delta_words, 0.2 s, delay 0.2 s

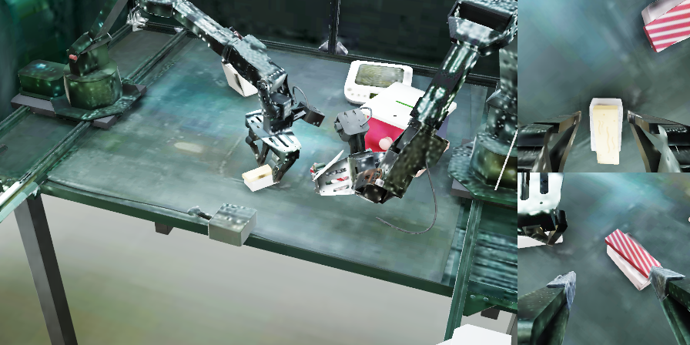R 138 746 1011, -32 46 83, 93 -3 37, 52. L 19 812 1104, 0 100 4, 51 3 -86, 52. Camera 836, 0 60 80, 100 0 0

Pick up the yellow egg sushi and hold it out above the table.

R left 1 up 2 tipaway 0 L up 3 near 4 tipnear 1 tipright 2
